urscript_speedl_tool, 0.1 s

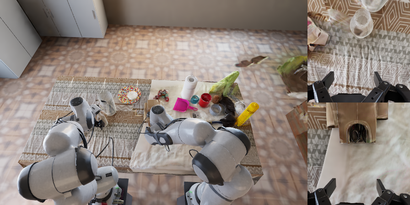R 25 1132 464, 0 100 0, 100 0 4, 88. L -397 1082 479, 0 100 0, 100 0 8, 88. Camera 1229, 1 84 54, 100 -1 0

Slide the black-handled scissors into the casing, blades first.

speedl(in_tool([0.000, 0.000, 0.000, 0.00, 0.00, 0.00]), a=5) # right
rq_move(0) # right
speedl(in_tool([0.000, 0.000, 0.000, 0.00, 0.00, 0.00]), a=5) # left
rq_move(1) # left
